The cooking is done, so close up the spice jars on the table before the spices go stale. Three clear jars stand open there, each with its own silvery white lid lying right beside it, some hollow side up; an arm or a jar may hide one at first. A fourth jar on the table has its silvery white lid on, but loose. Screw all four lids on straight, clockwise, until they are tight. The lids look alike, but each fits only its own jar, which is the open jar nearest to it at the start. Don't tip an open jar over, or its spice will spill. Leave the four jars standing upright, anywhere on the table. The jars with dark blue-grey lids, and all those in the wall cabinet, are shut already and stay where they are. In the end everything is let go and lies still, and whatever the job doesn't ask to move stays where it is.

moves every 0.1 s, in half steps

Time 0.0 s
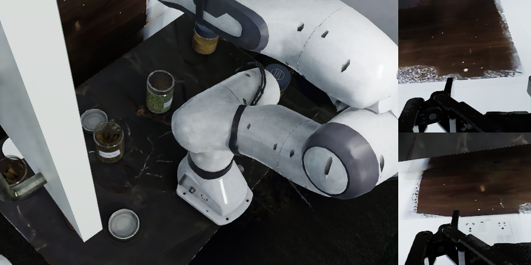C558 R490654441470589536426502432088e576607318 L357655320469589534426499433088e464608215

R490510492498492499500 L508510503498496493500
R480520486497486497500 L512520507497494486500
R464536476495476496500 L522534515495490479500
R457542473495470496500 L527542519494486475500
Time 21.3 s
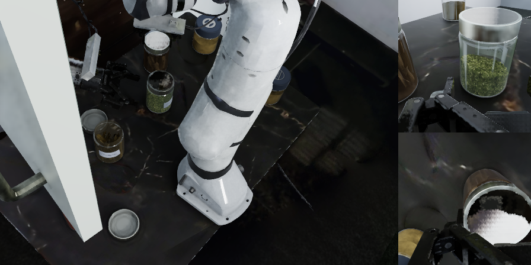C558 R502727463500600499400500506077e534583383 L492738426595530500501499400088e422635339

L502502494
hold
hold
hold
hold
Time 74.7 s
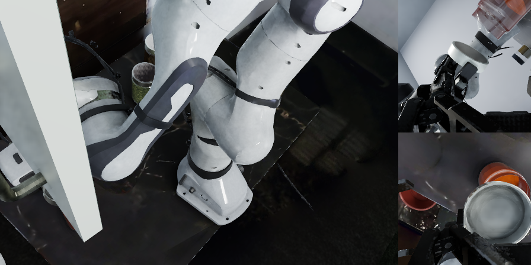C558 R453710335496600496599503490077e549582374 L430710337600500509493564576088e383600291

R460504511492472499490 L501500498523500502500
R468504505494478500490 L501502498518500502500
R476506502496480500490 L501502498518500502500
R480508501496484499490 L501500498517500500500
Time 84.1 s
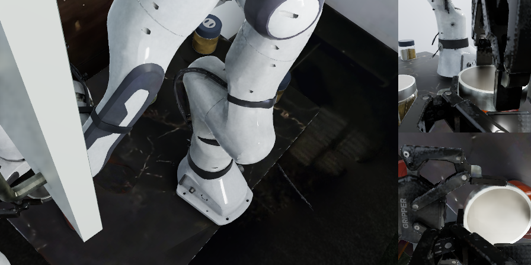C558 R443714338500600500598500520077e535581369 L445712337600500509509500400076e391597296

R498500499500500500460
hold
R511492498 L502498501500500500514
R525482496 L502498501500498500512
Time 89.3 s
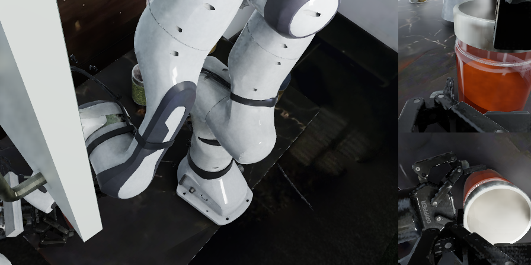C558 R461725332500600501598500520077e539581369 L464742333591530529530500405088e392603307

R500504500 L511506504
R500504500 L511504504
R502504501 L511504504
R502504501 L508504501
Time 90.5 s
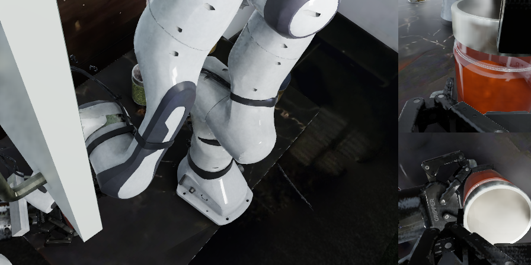C558 R461725332500600501598500520077e539581369 L466743334591530528530500405087e392605309

R502504501 L500500500500500500460
R502504501 L500500500500500500460
R502504501 L499498502500500500460
R502504501 L499498502500500500460
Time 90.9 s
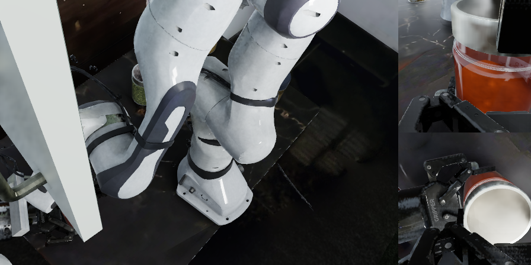C558 R461725332500600501598500520077e539581369 L466743334591530528530500405081e392605309

R502504501 L499498502500500500460
R502504501
R502504501
R502504501
R502504501
R503506499
R503508499
R503506499498538499490
R503504499498574499490
R503502499500584500490
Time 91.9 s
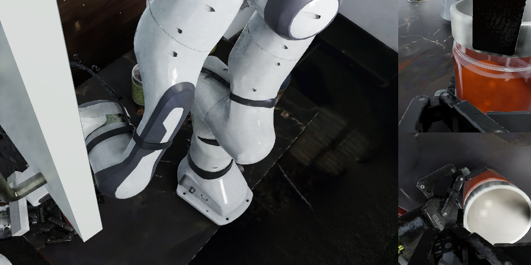C558 R461725333500600500599500483077e539581368 L466743334591530528530500404081e392604308

R503500497502584501490
R503502499502582501490
R503504497500582500490
R503506497500584500490
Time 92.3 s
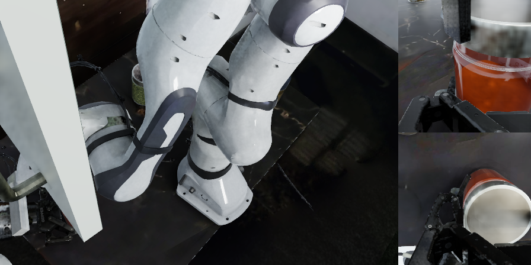C558 R461725333500600500568500427077e540581366 L466743334591530528530500404081e392604308

R503506497500584500490
R503506497500584500490
R503506497500582500490
R503506497500582500490 L496504499
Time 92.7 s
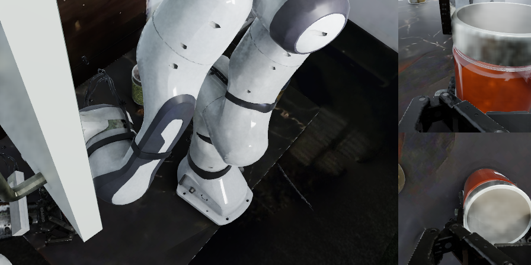C558 R461726333500600500510500400077e540581363 L466742334591530528530500405081e393604308

R504508495501584498490 L498504499
R504510495501584498490
R504508495501582498490
R506504496500582500490
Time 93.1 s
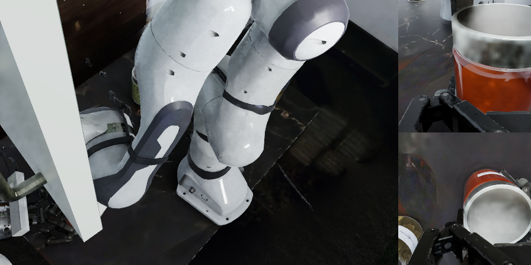C558 R460727333500600500448500415077e540581360 L466743334591531528529500404081e393604308

R506506496500584500490
R506502496500584500490
R506502496498584499490
R506504496499584497490
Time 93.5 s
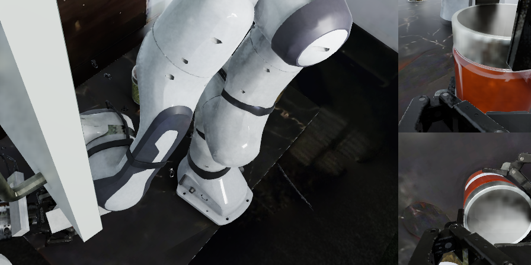C558 R461727333500600499407499464077e541581358 L466743334591530528530500404081e392604308

R504504495501582498490e506502477
R504506495501584498490e503502475
R500500500500500500490
R500500500500500500490
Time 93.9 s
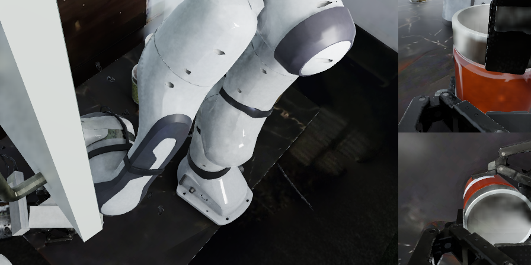C558 R460728333500600500400500495078e541582355 L466743335591530529530500405081e392604308

R500498500498522499490
R501498498500512500490 L502502494
L501502496
R500498500500508500490
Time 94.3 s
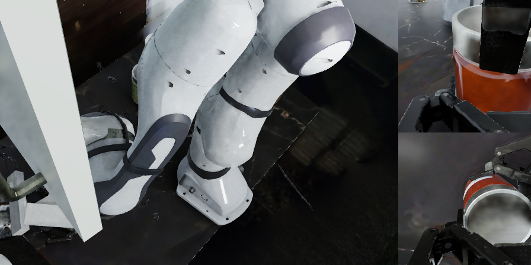C558 R461728333500600500400500502077e541582355 L466743334591530528530500405081e392604309

R500498500500516500490
R499498502500514500490
R499498502500506500490
hold
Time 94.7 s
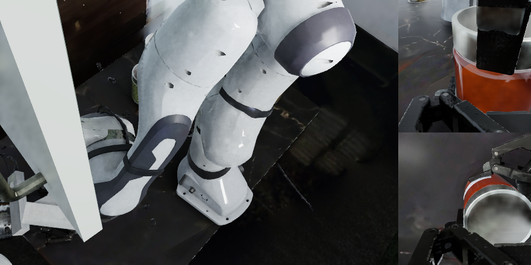C558 R461728332500600500400500507078e541582355 L466743334591530528530500405081e392604309

hold
hold
hold
hold
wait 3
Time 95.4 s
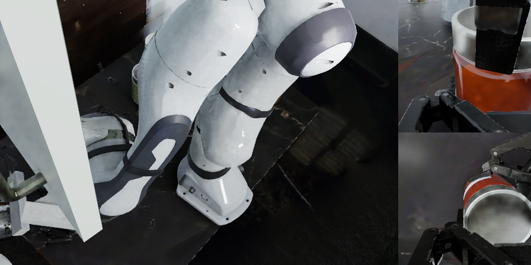C558 R461728332500600500400500508078e542582355 L466743334591530529530500405081e392605309

R499498502500500500514 L499502497500500500514
R499498502500500500510 L499502497500500500507
R499478502500500500510 L480496490500500500507
R501460498500496500506 L464488487
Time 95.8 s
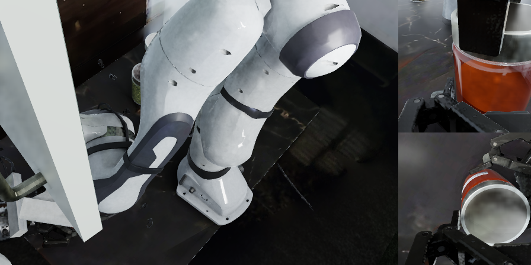C558 R460725333499600500401499510088e545582355 L463743333591530530531500405088e391604307

R505444493 L447476482
R505444493 L441470480
R503456497 L451474482
R501464496 L463462484
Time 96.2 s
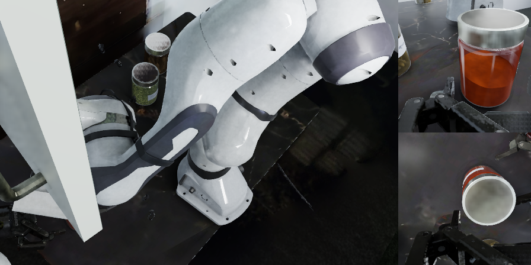C558 R460714333499600500401499510087e557584356 L452738330591530530531500405088e392599299

R502468494 L467450486
R502476494 L478452490
R504490495 L492470493
R503502497 L504486495
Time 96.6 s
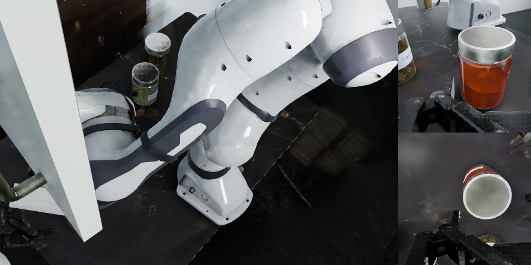C558 R460709333500600500401500510087e562585356 L448731329591529530531500405088e397592292

R501500496 L500486500
R501498496 L498482499
R502500494 L500482496
R502502494 L500484496
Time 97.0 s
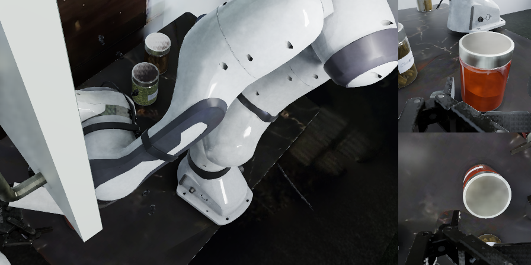C558 R460708333500600500400500510087e562585356 L448728329591529530531500405088e400590290

R502504494 L501490498
R501504496 L501494498
R501504496 L503498499
hold
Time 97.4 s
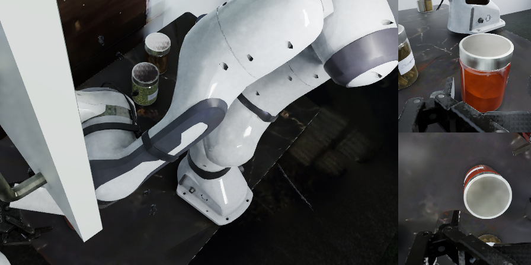C558 R460709333500600500400500509087e562585356 L448727329591529530531500405088e401590289

hold
hold
hold
hold
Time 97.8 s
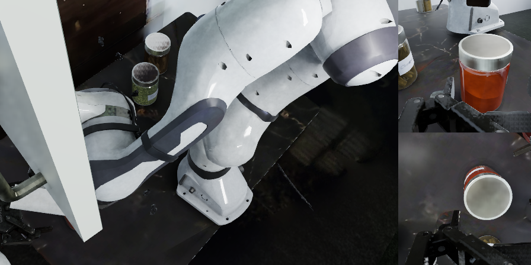C558 R460709333500600500400500508087e562585356 L448727329591530529530500405088e401590289

hold
hold
hold
hold
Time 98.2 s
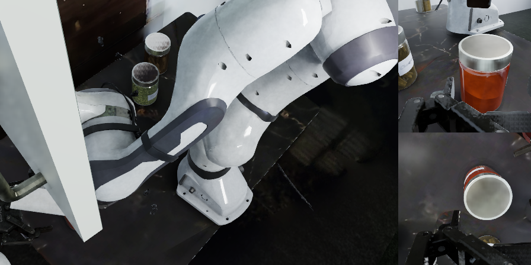C558 R460709333500600500400500508087e562585356 L448727329591530529530500405088e401590289

hold
hold
hold
hold
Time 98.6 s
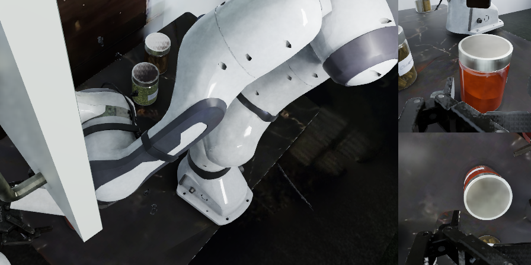C558 R460709333500600500400500508087e562585356 L448727329591530529530500405088e401590289

hold
hold
hold
hold
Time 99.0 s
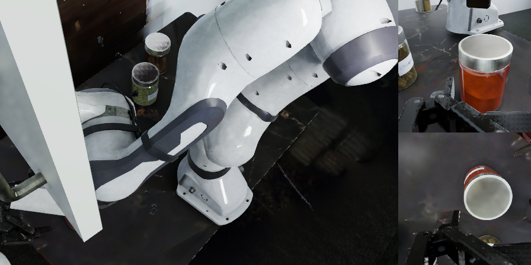C558 R460709333500600500400500508087e561585356 L448727329591530529530500405088e401590289

done
